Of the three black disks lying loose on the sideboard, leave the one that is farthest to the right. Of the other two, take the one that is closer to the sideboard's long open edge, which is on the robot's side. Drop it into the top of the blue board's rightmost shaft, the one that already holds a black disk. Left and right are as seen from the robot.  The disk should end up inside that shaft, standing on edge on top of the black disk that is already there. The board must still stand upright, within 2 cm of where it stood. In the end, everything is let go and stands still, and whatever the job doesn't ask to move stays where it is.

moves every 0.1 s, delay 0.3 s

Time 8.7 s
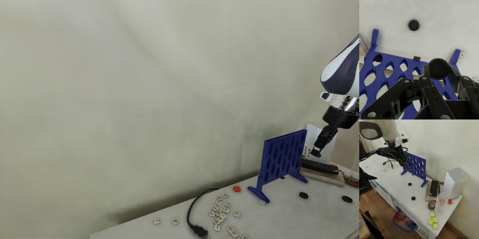C517 R622574393475593526424498435030e638434298

R514472536522506517490
R516475546525506518490
R518479552527507518490
R518488555527507517490
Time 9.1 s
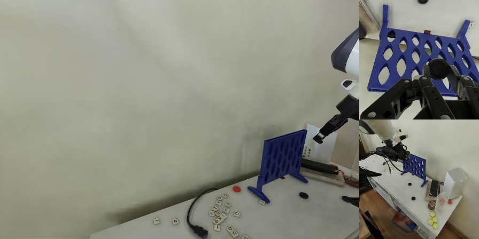C517 R625565398465583544419497441030e640432293

R517497556527508516490
R514504551525507513490
R512508547523506511490
R509509538519505507490
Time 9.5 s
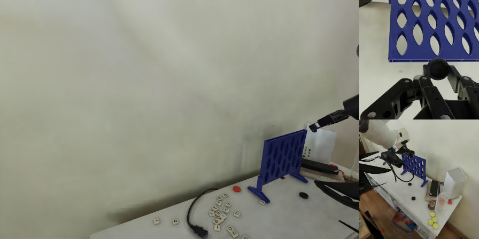C517 R628559412455559567415494448030e642433297

R507508531515504505490
R505506522511502503490
R504503516509501502490
R505500511506500500490
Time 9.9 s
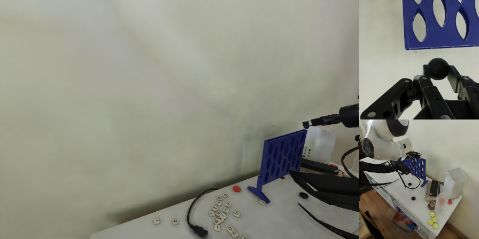C517 R629561422455540580412493454030e644437307

R505499507504500500490
R505498505503500499490
R504498504503500499490
R504498503503499499490
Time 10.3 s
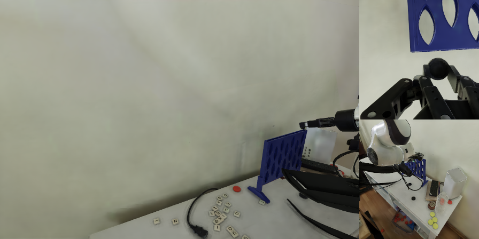C517 R629562425455535582411493454030e644439311

R503499503
R502501502
hold
R498502500
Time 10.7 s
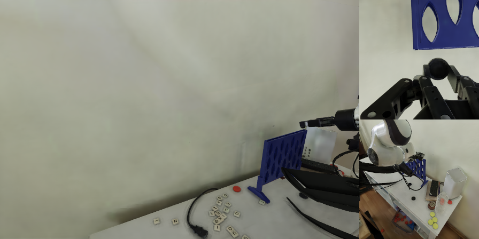C517 R631561426455533583411495454030e644440312

R497501499
R497500499
R498499499
hold
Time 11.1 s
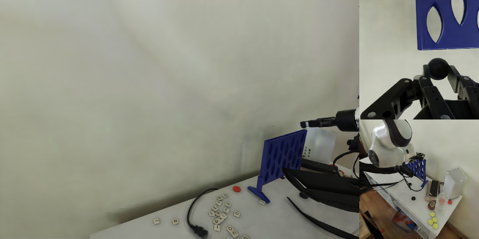C517 R631562427455533583411495454030e645440312

hold
hold
hold
hold
hold
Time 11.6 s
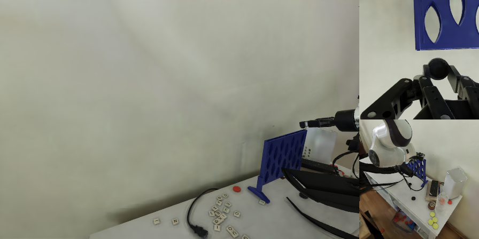C517 R630562427455533583412495454030e645440312

R502501502
R503503505
R503504505
R502507504
R501510503
R501511502
R501511502
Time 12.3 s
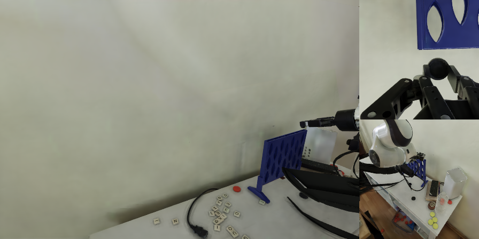C517 R631562427455533583412496453030e645440313

R501511503
R501510503e493506510
R501508503e493505509
R501506503
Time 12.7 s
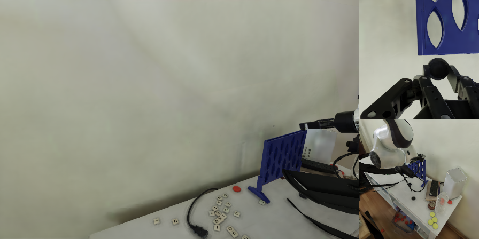C517 R631564427455533583412495453030e645441314

R500505502
R500505502
R500505501
R500505501
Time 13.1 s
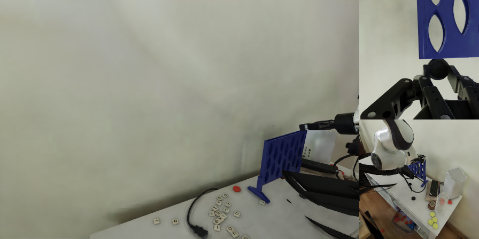C517 R631565428454533583412495453030e644442316

R501505501
R501503501
R501499502
R501497501
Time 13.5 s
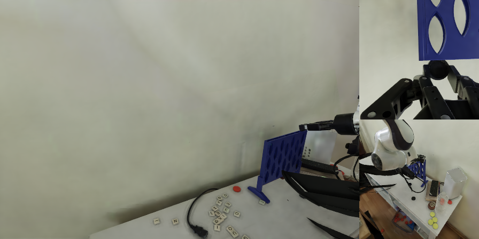C517 R631566428454533582412495453030e644442316

R501497501
R500497501
R500498500
R500498500
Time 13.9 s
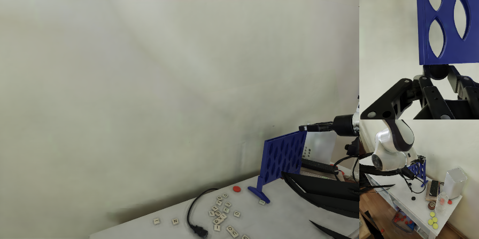C517 R631567428455533583412495454030e643443317

R499498500
R499498500
hold
hold
R499499499500500500518
R499499499500500500518
R499499499500500500518
R499499499500500500512
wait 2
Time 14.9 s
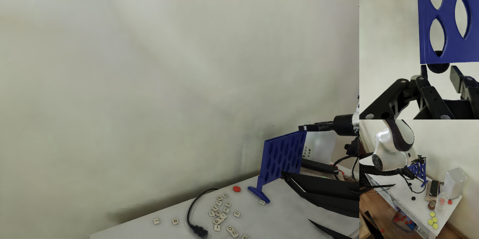C517 R631567428455533583412495454045e643443317

hold
hold
hold
hold
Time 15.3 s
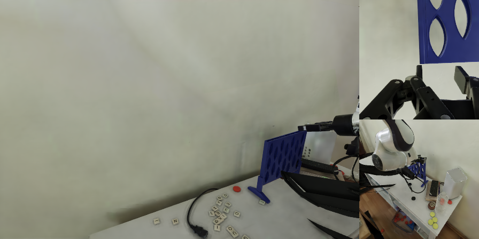C517 R631567428455533583412495454048e643443317

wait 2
R503497495497500499539
R505493491494500497539
R509488482488500494537
R510482473483499492528
R512479465480499491519
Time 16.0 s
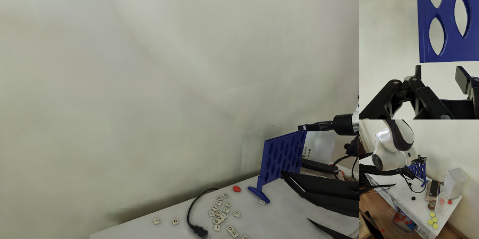C517 R632566428456534583411495454060e643441315

R514477459479499490510
R514481459482499491500
R514485461484499492500
R510492468488500495500
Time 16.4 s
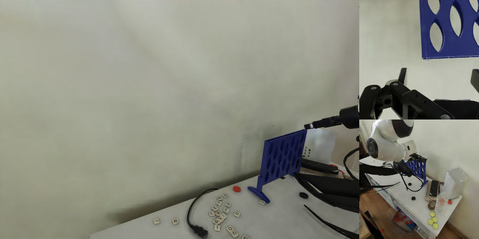C517 R637561420460555574411495455088e643436305

R508497474491500496500
R504500483494499498500
R502502489496499498500
R500502493497499499500
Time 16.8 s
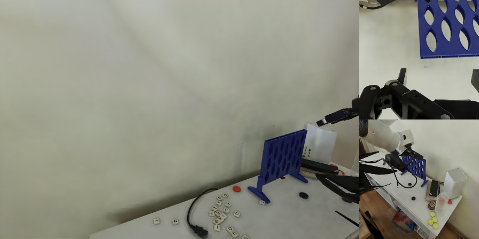C517 R640558412464564568410495456088e643433296

R500502496
R500502496
R500501497
R500501498
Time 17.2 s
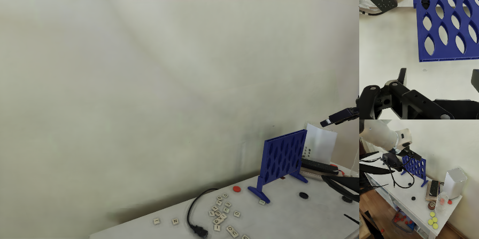C517 R640558410464566566410495456088e643432294

hold
hold
hold
hold
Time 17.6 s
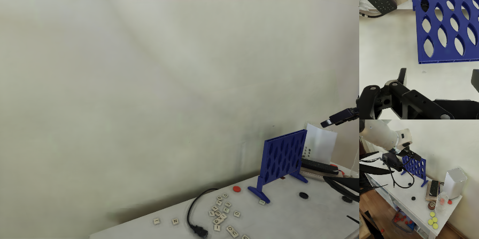C517 R640558410464567565410495456088e643432294

hold
hold
hold
hold
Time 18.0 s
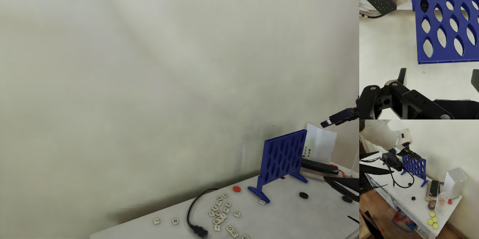C517 R640558410464567565411495456088e643432294

hold
hold
hold
hold
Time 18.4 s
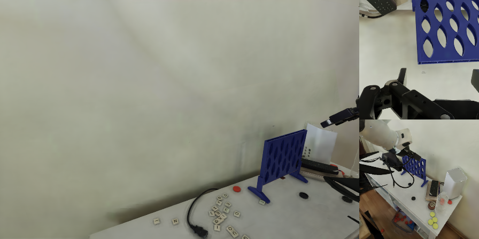C517 R640558410464567565411495456088e643432294

hold
hold
hold
hold
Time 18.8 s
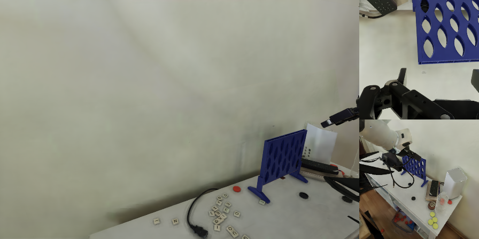C517 R641558410464567565410495456088e643432294

done
